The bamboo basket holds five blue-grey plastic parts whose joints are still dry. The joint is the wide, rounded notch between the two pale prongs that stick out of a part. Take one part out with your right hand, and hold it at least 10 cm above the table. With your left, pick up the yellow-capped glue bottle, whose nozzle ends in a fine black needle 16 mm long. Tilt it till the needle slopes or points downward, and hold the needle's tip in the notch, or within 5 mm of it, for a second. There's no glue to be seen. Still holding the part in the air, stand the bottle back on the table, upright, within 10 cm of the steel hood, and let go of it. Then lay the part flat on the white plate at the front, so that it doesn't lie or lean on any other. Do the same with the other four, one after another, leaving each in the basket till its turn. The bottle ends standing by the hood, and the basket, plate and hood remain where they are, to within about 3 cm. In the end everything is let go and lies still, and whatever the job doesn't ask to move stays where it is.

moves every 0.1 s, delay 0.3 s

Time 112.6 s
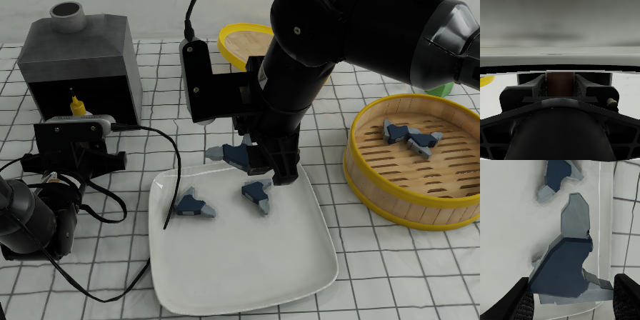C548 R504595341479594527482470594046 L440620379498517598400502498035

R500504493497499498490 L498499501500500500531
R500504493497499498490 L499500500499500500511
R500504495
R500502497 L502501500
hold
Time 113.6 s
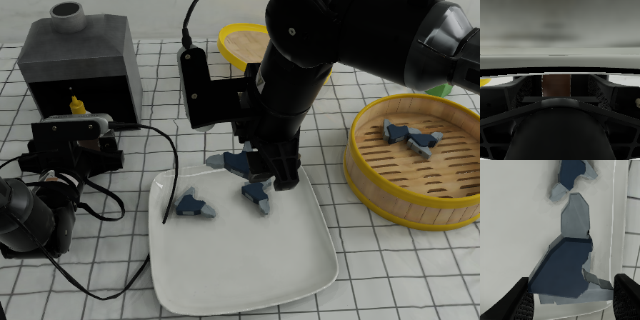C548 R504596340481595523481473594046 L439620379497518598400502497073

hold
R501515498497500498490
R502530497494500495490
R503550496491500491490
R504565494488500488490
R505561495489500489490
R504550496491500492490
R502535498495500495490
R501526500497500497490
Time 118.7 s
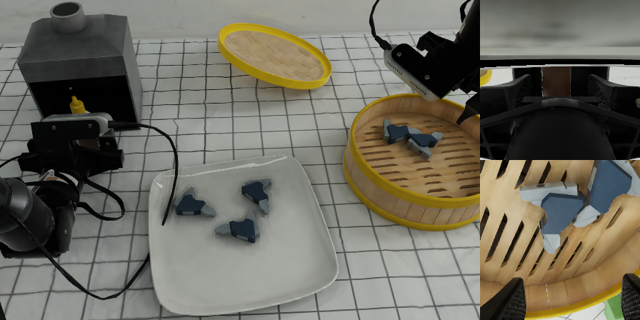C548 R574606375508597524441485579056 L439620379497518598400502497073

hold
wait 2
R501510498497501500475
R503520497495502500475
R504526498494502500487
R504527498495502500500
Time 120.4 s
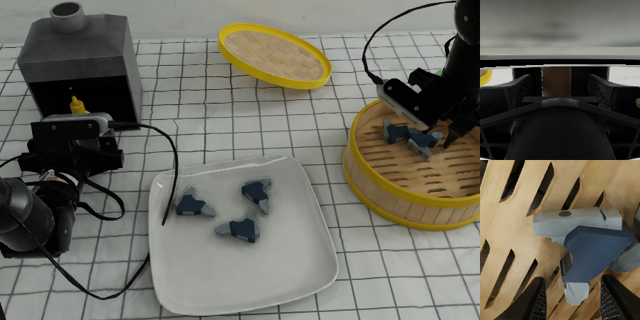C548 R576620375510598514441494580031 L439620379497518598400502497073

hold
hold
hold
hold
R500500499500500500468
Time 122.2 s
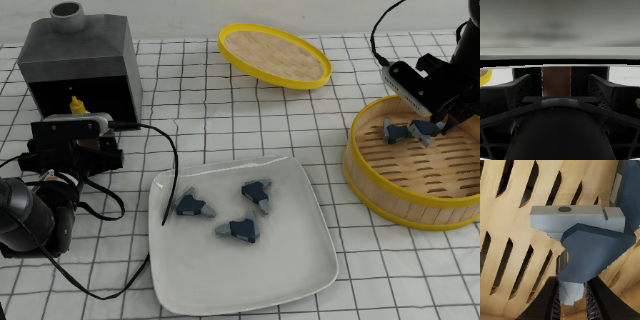C548 R575613374505598518450486586015 L439620379497518598400502497073

R481466495499535530490
R482466496499534530490
R485471498499527524490
R488476500499521519490
R492483501500512511490
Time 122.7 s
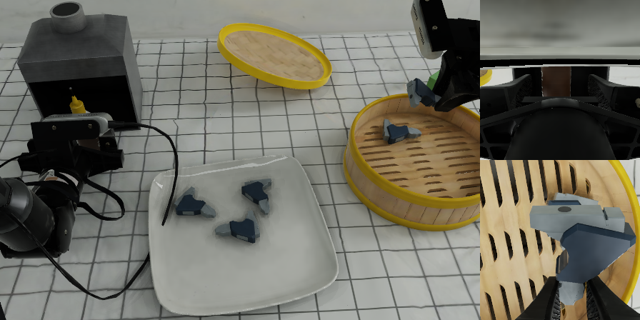C548 R570601371479595522504478597015 L439620379497518598400502497073

R495489500501506506490
R498492501502502503490
R498493501
R499492501
R499492501
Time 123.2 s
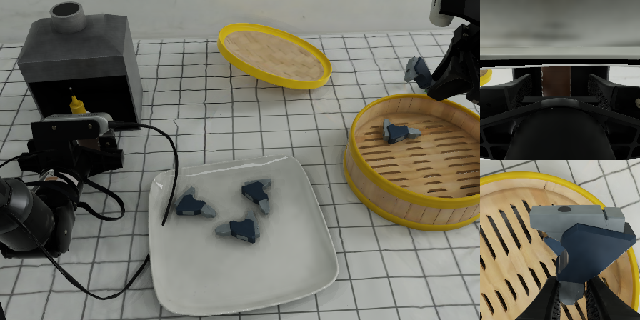C548 R567596370467591526530484594015 L439620379497518598400502497073

R499493501
R499496501
R500498501
hold
hold
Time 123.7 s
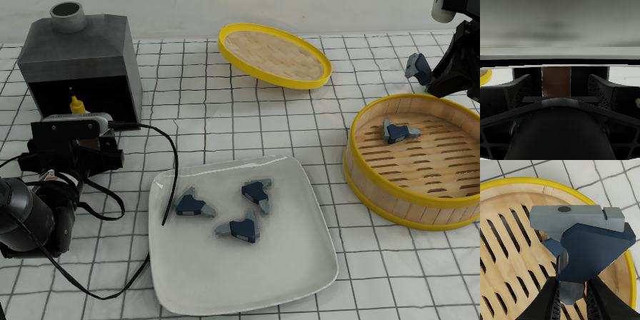C548 R567595370466590527531483594015 L439620379497518598400502497073

hold
R488498496496505506490 L500500500500500500460
R477496493493510513490 L500500500500500500460
R460494486486518523490 L500500500500500500460
R447493481480523530490 L500500500500500500478
R438493479475525534490 L500500500500500500484
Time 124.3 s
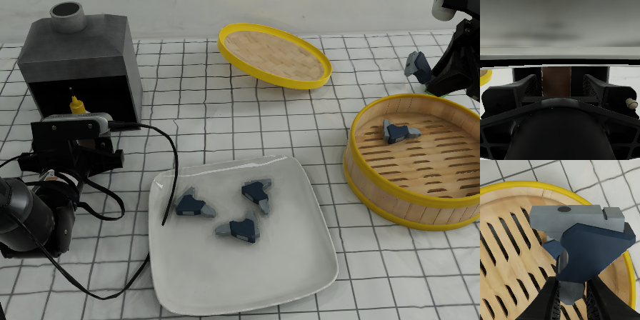C548 R566594370464589528534485593015 L439620379497518598400502497051

R435492478472525534490 L500500500500500500484
R436492479469524533490 L501488498500500501484
R436491478466523532490 L501475497500501502490
R437491478464521531490 L508464497503507514490
R437492478462520530490 L514457498507512525490
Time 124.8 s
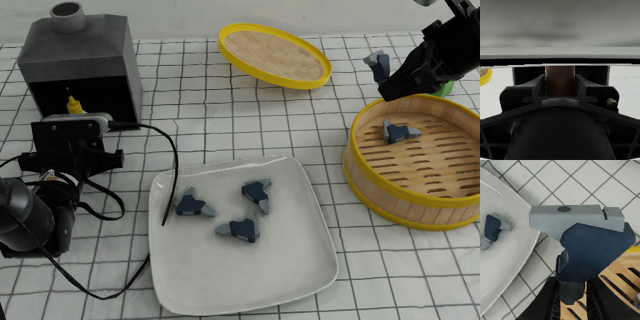C548 R545592362439577519560529574015 L439620379497518598400502497035

R438493479459518528490 L521456497510517536490
R438496479457517527490 L524457497511519542490
R439498479455514525490 L525459497513519544490
R439498478454513524490 L525460497515518545490
R441498479454511522490 L525461497517517544490
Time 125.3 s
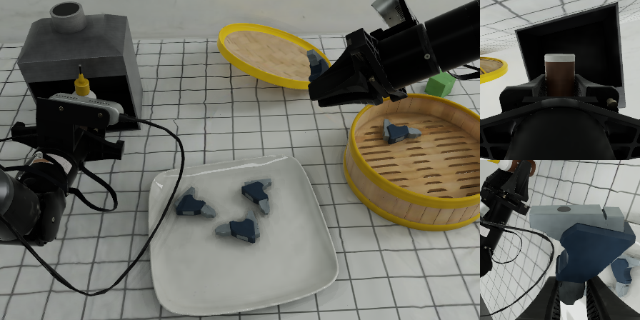C548 R521586354416553510554580527015 L445607377507513599403477510035

R442498479454509521490 L526462497519516544490
R453500482462506516490 L528462497521515544490
R464501486470504512490 L529461498523515543490
R479503491482501506490 L531460499525515542490
R489505494490500503490 L533460498527515542490
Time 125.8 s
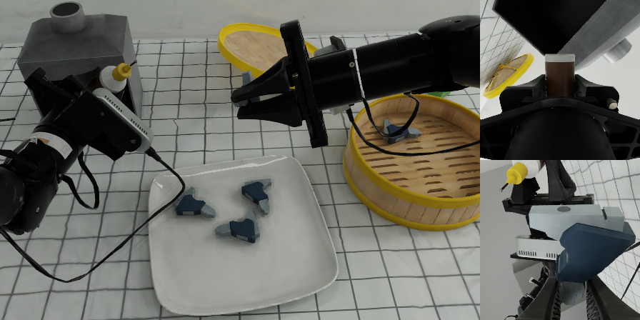C548 R497583347404529503526590466015 L456595374528507596440423523035

R495506496495499501490 L534462498528514541490
R496506497 L535462497529514540490
R497507497 L535464496530513537490
R497507497 L534465496530512536490
R498505497 L527470497526510528490
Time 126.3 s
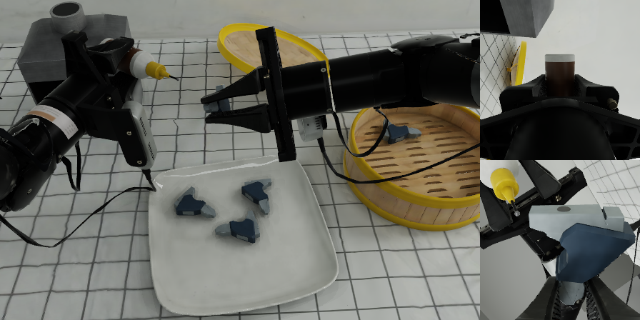C548 R491582344402522502518584448015 L467586373546501589498400503035

R498502497 L522474498522508521490
R498500497 L513482499514505512490
R498500497 L507486499508503505490
R499499497 L504489500505501501490
R499499498 L503489500504501500490
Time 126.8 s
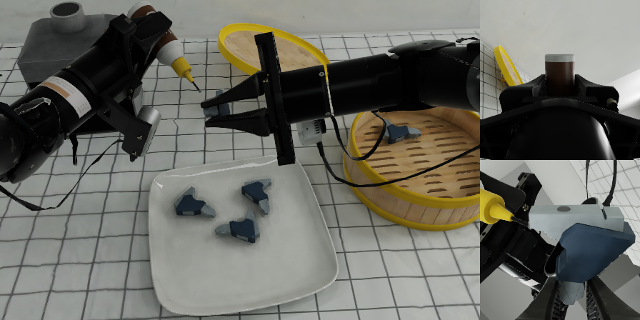C548 R491583344402522501518583447015 L476579373560499580537412471035

L502489500504501500490
L502489501504500499490
L502490500503500499490
L501493500
L500496501
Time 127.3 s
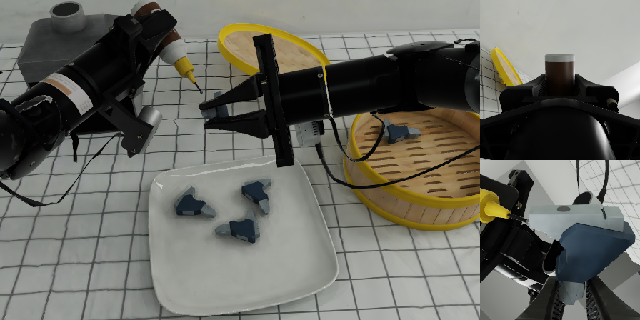C548 R490583344402522500518583447015 L477578373561498579539414468035

L499498501
hold
hold
hold
hold
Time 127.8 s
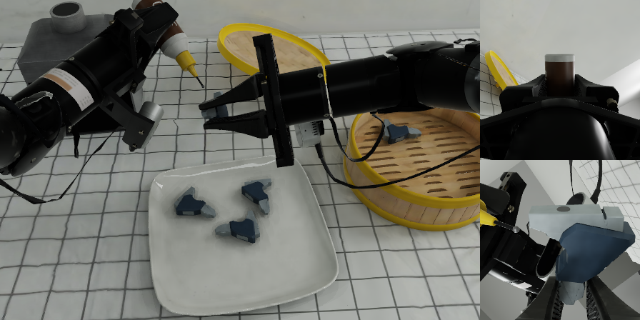C548 R490583344402522500518583447015 L477576373561496579539415465035

L503505495
L507509489
L509512486
L509513487
L506508492
L502505495
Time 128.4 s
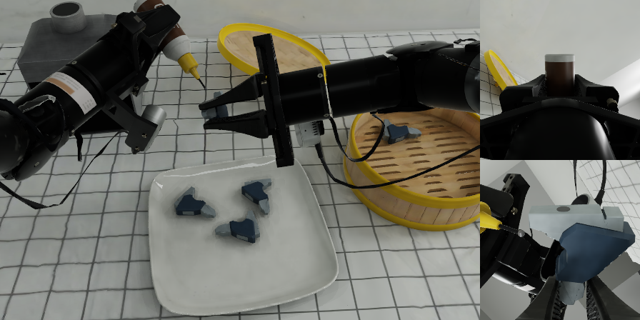C548 R490583344402522500518583447015 L479576372561495579539415465035

L500503498
L500502498
L500503498
L500503498
L500503499
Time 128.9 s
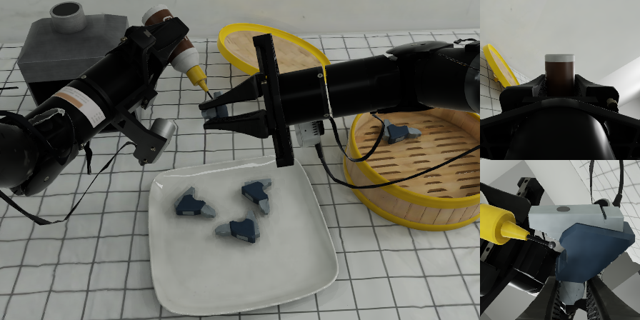C548 R490583344402522500518583447015 L481578369561495579539415465035

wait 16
L492494507499500499490
L484488515
L476495517490497488490
L468507516481493478490
L466523512472490468490
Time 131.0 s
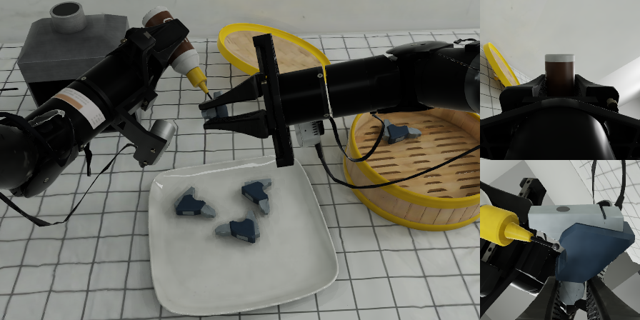C548 R490583344402522500518583447015 L480578369562495579538414465035

L464531510468488462490
R500501497499498498490 L462536509468486458490
R499502495497497496490 L461538509469485457490
R498504491495496492490 L461538508471484456490
R497507488493495489490 L461539508472484455490
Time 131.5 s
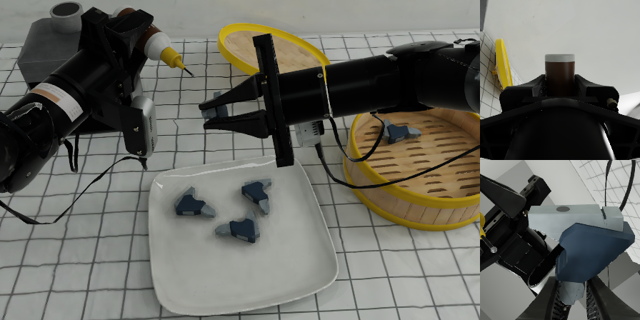C548 R490583344402522500518583447015 L471579373552495585507401490035

R496510485491494485490 L462540507475483454490
R496510483491494483490 L463541507476483453490
R497512482491495480490 L465542507478482453490
R497513481491497479490 L466543507480481452490
R497514482492499477490 L467545506482480452490
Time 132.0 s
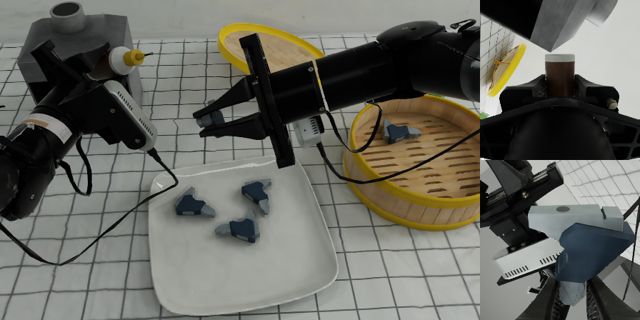C548 R489584340406532492531576443015 L458589375531501595447417519035

R498513483493501477490 L468546506483480452490
R498512484495503477490 L473544505486481457490
R498512484496505477490 L477540504489483462490
R498512485497507477490 L484533504493487474490
R499510486499508478490 L490528504496492483490
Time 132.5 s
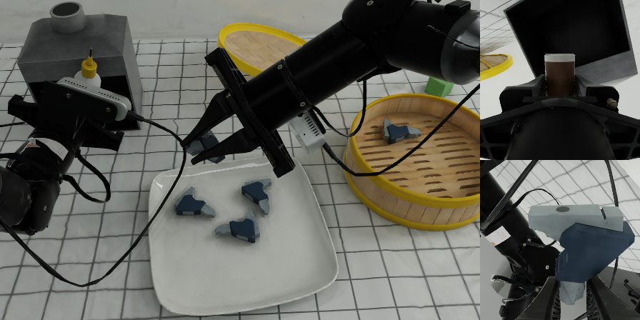C548 R486587333419556484552558438015 L445602378508511599405471511035

R499510487500510479490 L496525503498496491490
R499509487502512479490 L499523503499499496490
R499507489504513481490 L500521502
R500506490505513482490 L501520502
R500503493505512486490 L501514502
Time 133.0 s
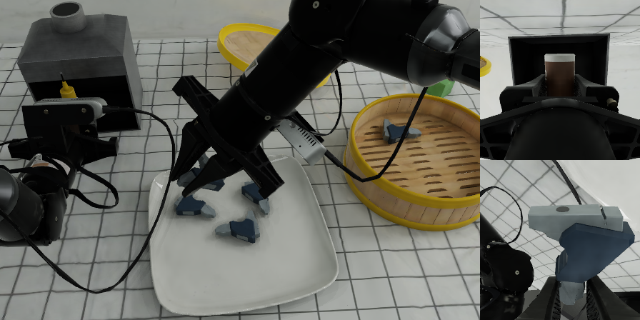C548 R483591325438577487563539433015 L438614379497518598400501497035

R501501495505511489490 L501507503
R501501498505509492490 L501502503
R501500500505507494490 L501500503
R502498502504505496490 L501501502
R502497504503504498490 L501501502
